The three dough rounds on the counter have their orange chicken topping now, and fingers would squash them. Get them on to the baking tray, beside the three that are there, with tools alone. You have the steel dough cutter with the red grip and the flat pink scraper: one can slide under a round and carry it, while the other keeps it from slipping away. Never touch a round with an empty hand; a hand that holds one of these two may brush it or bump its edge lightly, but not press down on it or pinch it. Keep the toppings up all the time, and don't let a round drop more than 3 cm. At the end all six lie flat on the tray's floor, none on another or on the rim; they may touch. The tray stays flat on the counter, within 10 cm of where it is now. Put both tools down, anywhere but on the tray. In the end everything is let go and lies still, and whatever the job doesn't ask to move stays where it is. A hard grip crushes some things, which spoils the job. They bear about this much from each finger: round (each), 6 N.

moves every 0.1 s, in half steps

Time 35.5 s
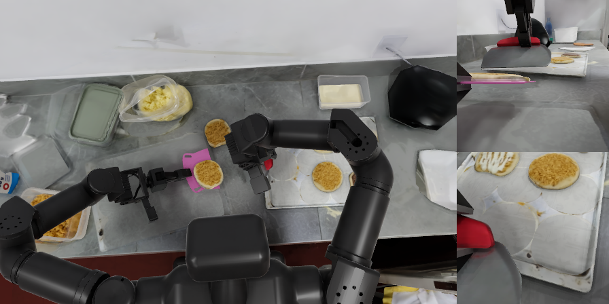C572 R530787337545588514416547473034e575698313 L466793325590531530470595491002e374721262

R634494482500512500490 L636500489499512496498
R635494480500512500490 L638502489499512496498
R636494480500512500490 L639502487499514496498
R636496480500512500490 L638502489499514496498
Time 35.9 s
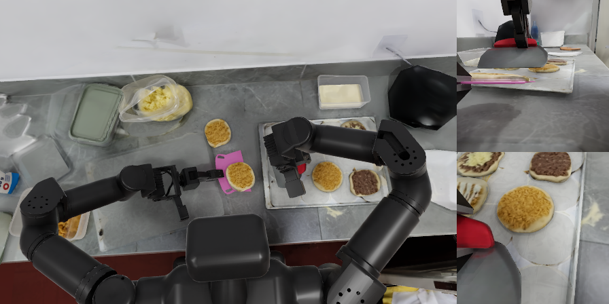C572 R560786332546588510414547480034e599696301 L496793324593529522472596494002e385728277

R635496480500512500490 L637504493501514496498
R635496480500512500490 L637504493501512498498
R633496479502512501490 L633504492499512498498
R631496479502512501490 L629502491499512496498
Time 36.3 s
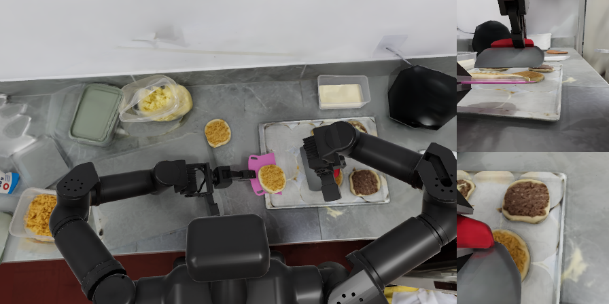C572 R584786329547588508413547486034e614697287 L519794323595527515473596495002e399734288

R609496481500510500490 L605504495501510498498
R591496486500510500490e538526438 L585504495500508500498e569510534
R560496492502506501490e524522459 L558510500499504512498
R541500495 L542516499500502523498
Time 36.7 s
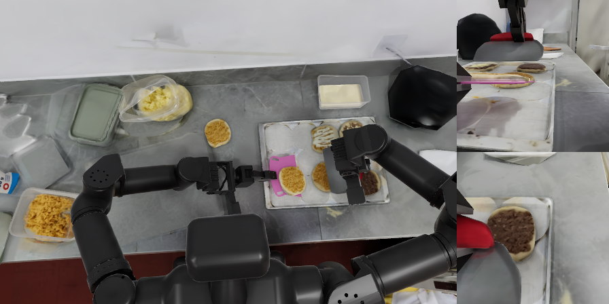C572 R603785326547588505412547491034e623701274 L537796323594532510468595496002e413736295

R519500499 L527516499499502525498
R508498500 L520518495497502524498
L511518497499502518498
L507516498501502511498
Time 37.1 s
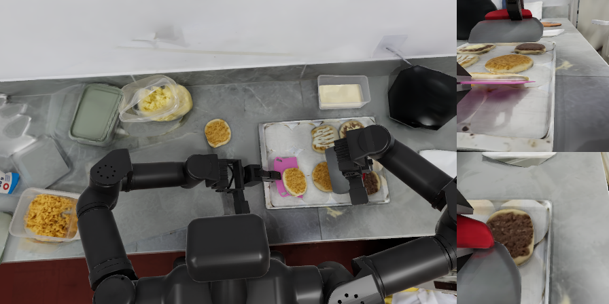C572 R604785326546588505412547491034e624701273 L540798323589545509455589495002e417734298

L492512498
L480506498
L462498495
L452494493
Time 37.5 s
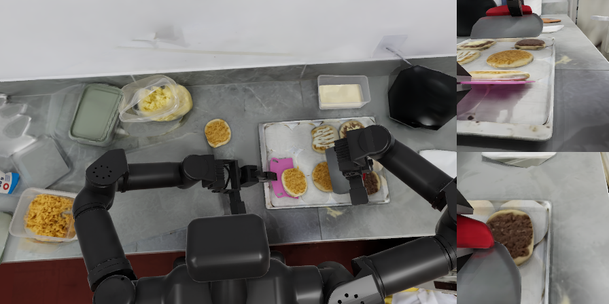C572 R604785325547588505412547491034e624701273 L537799323588547509453588495002e415733298

L445492495
L443490494
L437494495500500494498
L435500494501500490498
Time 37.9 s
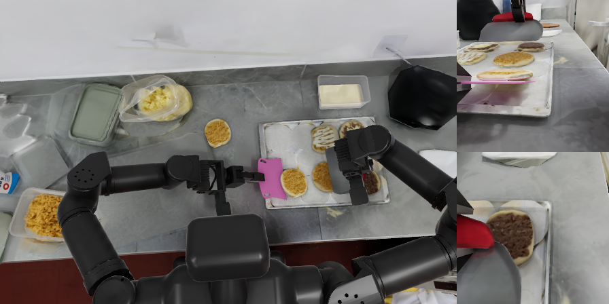C572 R604785325547588505412547491034e624701273 L524796322589544509456590496002e405730294

L441498496500498492498
L456486494500500494498
L469482493499500496498
L476484497501500496498
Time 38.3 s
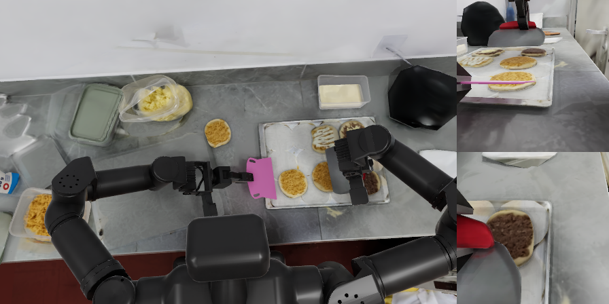C572 R604785326547588505412547491034e624701273 L516794321591540510461592496002e398728290

L488492497
L494500498
hold
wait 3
R488502507 L488502505
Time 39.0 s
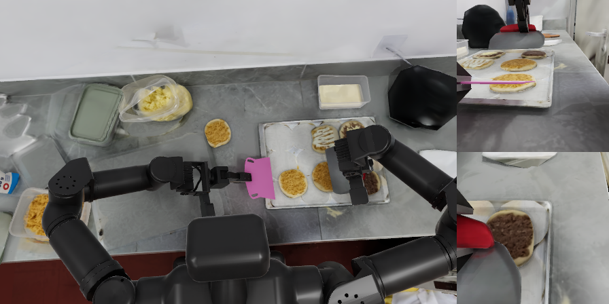C572 R604785326547588505412547491034e624701273 L515793321592539510461592496002e397727289

R475502514 L476500512500498500498
R444504530 L445500534499494502498
R420504542 L419498545499492502498
R395504554 L395498564501490504498
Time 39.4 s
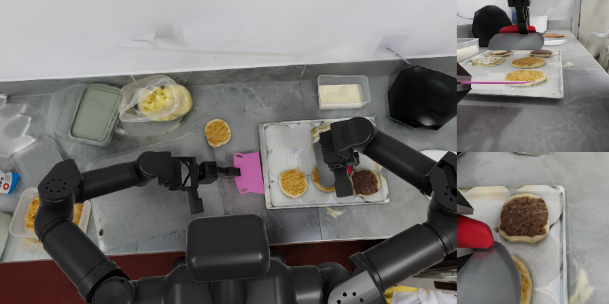C572 R592785332546588505412547492034e616699284 L503792326591539511461592495002e392724286

R383506560 L383496569501490504498
R376508565 L377496575501488502498
R376508565e401514586 L375496575501488502498
R376508563e395522576 L376498571501488504498
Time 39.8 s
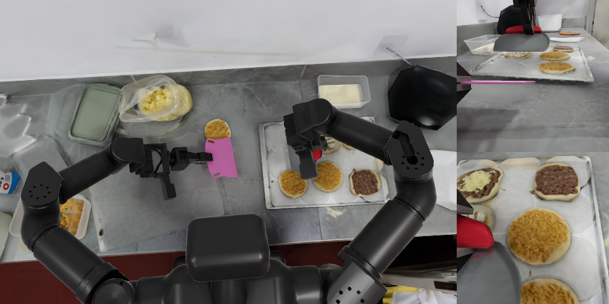C572 R571785344547588506412547491034e601698300 L483791337590540516461592492002e387720282

R374510562 L376496571501488504498
R374510562 L391496563501490504498
R374508562 L405498556501492504498
R386508557 L435512538499494502498
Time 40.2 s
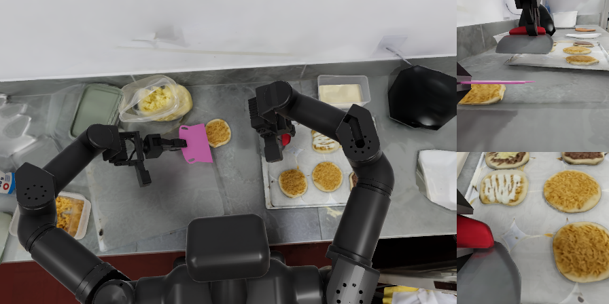C572 R543786358547588506412547491034e574703313 L460790350588542522460591490002e386718282

R396508552 L456526523
R418522533 L478536504
R433534516 L485540500
R456538502 L494526498
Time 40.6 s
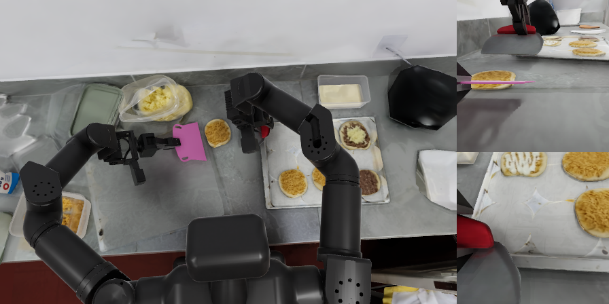C572 R529789365547588506412547491034e556708315 L455795352588542523460591490002e388720284

R470534496 L496512499
R487522496
R495512496
R500504500
